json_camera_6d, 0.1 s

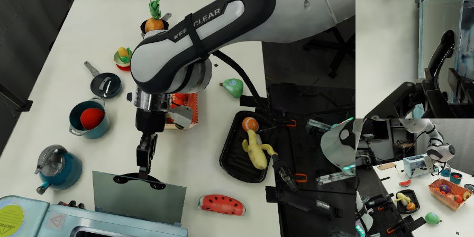R -85 138 594, -13 97 21, -8 20 -98, 30. Camera 748, 2 -46 -89
{"arm": {"position": [-0.085, 0.138, 0.594], "rotation": [0.988, 0.147, -0.052, -0.081, 0.197, -0.977], "gripper": 0.030}}

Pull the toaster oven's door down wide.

{"arm": {"position": [-0.091, 0.143, 0.627], "rotation": [0.988, 0.144, -0.060, -0.063, 0.012, -0.998], "gripper": 0.030}}
